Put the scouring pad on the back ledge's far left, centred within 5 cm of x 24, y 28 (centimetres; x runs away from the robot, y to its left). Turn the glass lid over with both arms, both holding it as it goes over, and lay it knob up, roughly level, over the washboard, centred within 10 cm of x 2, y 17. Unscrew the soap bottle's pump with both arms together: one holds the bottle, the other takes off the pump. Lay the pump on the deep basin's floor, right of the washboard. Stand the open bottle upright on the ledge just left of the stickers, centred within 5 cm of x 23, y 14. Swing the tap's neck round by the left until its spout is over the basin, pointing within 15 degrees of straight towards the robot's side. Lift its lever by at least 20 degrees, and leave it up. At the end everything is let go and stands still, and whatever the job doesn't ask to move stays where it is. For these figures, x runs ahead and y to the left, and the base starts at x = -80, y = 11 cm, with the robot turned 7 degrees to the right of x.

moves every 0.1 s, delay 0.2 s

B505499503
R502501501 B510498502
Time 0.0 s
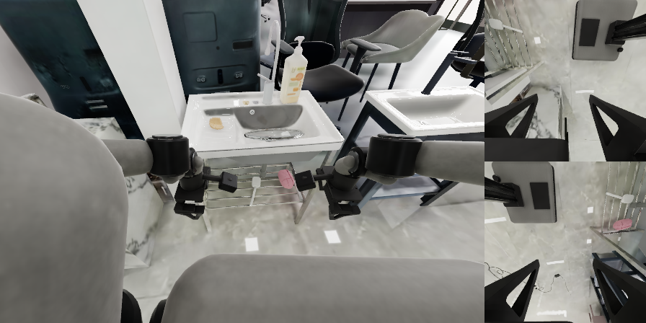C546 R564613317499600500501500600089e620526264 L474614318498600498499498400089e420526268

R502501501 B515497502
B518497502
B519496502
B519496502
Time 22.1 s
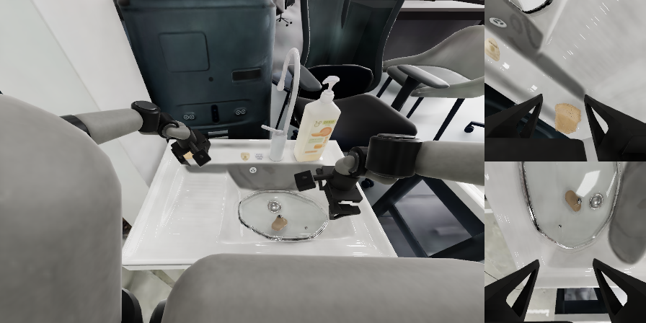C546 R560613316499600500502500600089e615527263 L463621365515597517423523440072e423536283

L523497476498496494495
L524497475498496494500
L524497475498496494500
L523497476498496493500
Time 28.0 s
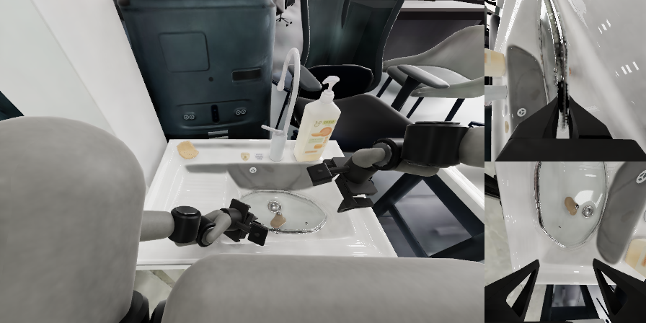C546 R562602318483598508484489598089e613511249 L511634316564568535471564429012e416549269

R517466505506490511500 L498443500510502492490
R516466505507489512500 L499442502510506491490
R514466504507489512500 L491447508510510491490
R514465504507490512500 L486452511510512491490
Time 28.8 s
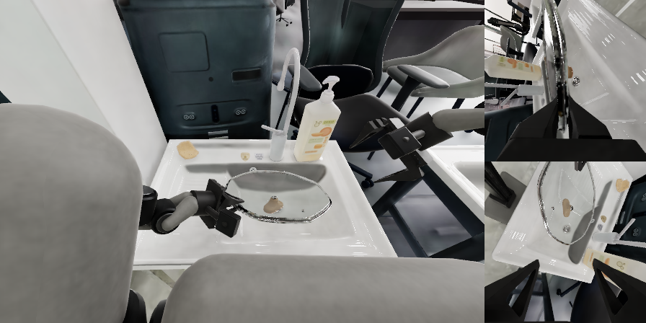C546 R572575322450585516457460581089e612504234 L498606316580553528469577445012e412527259

R493492501506489514491 L486454513508516489490
R486497501507488515491 L488454512508516489490
R484502499507487514489 L491454511508516489490
R485503499506489513494 L494455509507516489490
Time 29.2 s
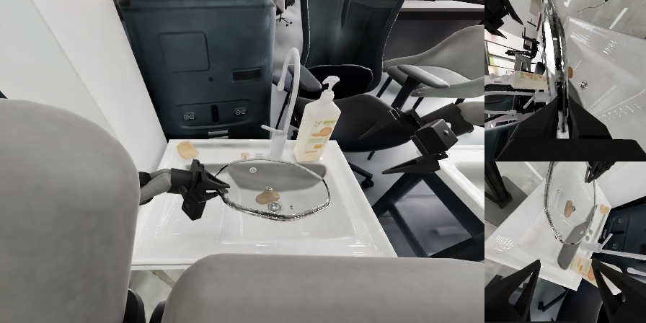C546 R571571322435575513451445568080e613506238 L490595319589543512465584458012e412524260

R489500501504494509500 L499464507505510491490
R490500501504493509494 L500468507504508492490
R489499501505491511494 L498469506504509492490
R489501501504493510500 L499469507504508492490
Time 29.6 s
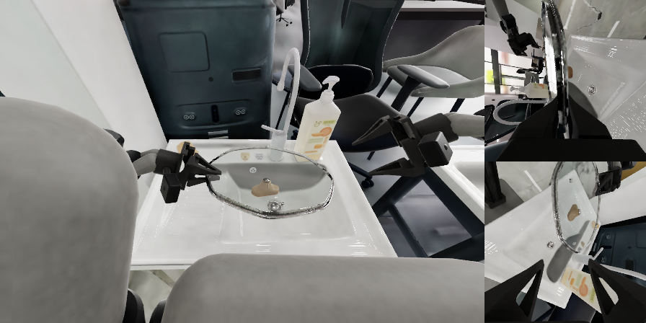C546 R566573321425566509449435556072e615509245 L487586320593537498465588467012e412525263

R488501499504493510494 L502472507504504492490
R490498500505492510494 L502477505503504493490e497508501
R490499500503493510500 L502478505502503494490e496509500
R493499500501497507500 L503482502500501494490
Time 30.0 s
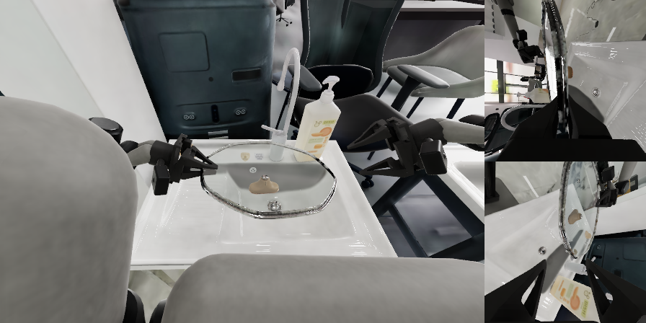C546 R563574321418557503450426544062e615513250 L485581322594534491465590474012e412527265

R494498500501497506500 L504486497499501494490
R494497501502496506500 L503485500500501495490
R493497501502496507500 L504483502501500495490
R493498500502497507500 L503483502501500495490
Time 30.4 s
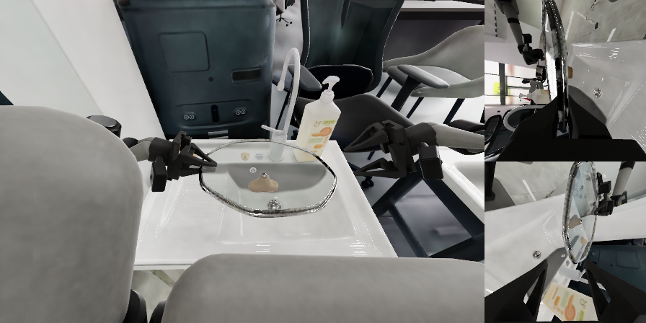C546 R561575320415552499452421539062e616517254 L485581322594533491466590474012e411529265

R494498500501497507494 L503483503501500495490
R494497499501497506494 L503485503501500496490e497505498
R495496499500498505500 L502490502e497505498
R498496500500500503500 L501499498
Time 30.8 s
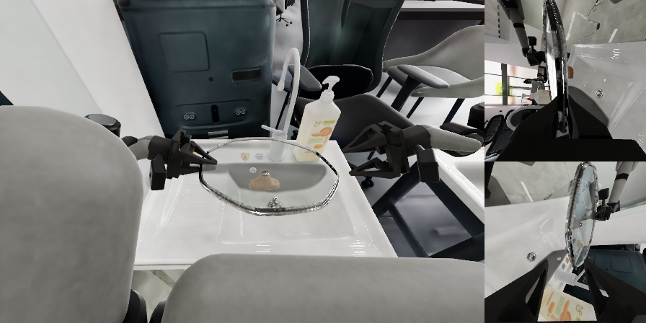C546 R559576320412548497454418533056e617519256 L486577323595530491468592475012e411529265

R498495501 L499505496
R497495501 L499502500
R497494501499501503500 L499497503
R498496501 L500498502
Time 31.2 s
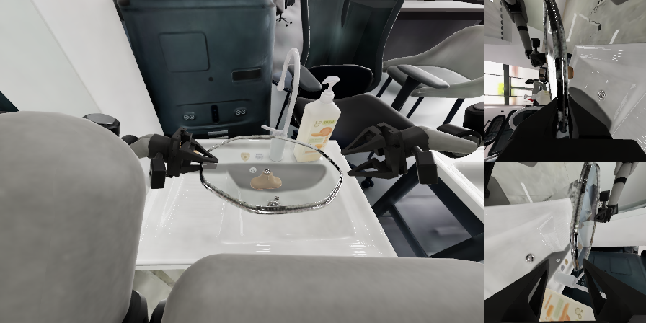C546 R559576320412547496454417533056e617520257 L486577322595529490469592474012e411530265

hold
hold
hold
hold
